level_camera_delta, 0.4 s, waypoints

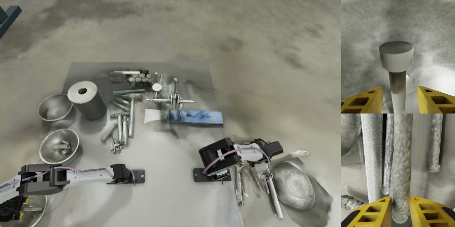R 485 915 262, 41 91 8, -89 42 -16, 19. L -664 925 38, -7 100 1, 2 -1 100, 35. Camera 969, 2 85 52, 100 -2 0

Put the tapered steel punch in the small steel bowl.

R470422555506457491481 L489407550505509509500
